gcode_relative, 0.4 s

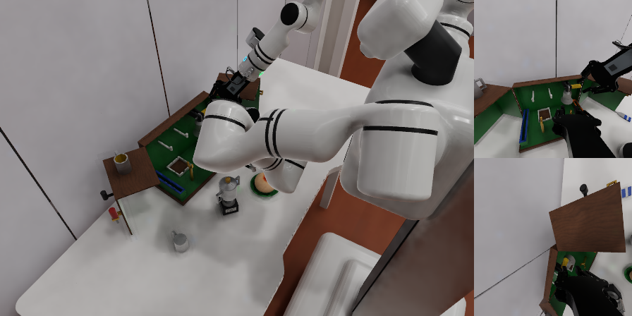R 460 -40 179, 50 33 -80, -83 -8 -56, 28. L 425 28 133, 82 -33 -48, -38 -93 -1, 31. Camera 6 583 849, 34 -56 -76, -85 -53 0

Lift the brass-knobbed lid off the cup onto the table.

T1 G91 G1 X-15.1 Y7.1 Z-3.1 A-4.6 B-3.8 C10.1 S19.9
T2 G91 G1 X-38.5 Y30.3 Z6.8 A4.4 B10.0 C-1.8 S30.0
